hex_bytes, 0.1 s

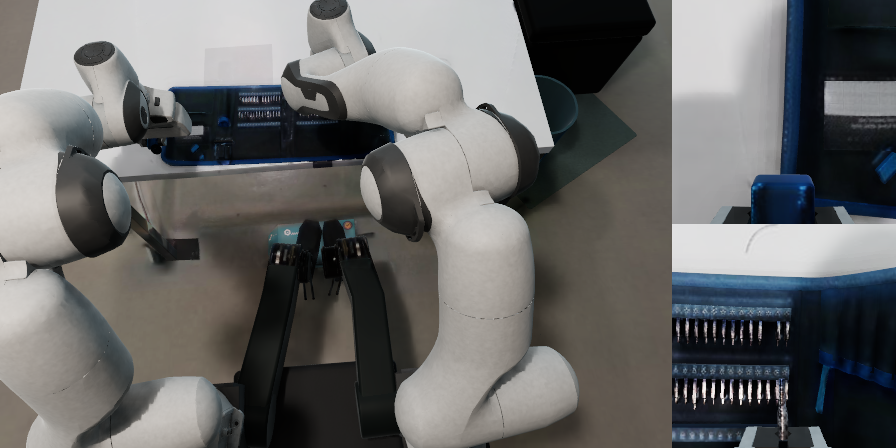R -16 913 677, 2 100 4, 100 -2 6, 4. L -430 913 565, -2 100 -1, 100 2 8, 27. Camera 983, -1 93 37, 100 1 0

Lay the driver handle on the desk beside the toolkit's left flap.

74E9207D28037EA7F0FFF80F77C85C8088047F2B6F
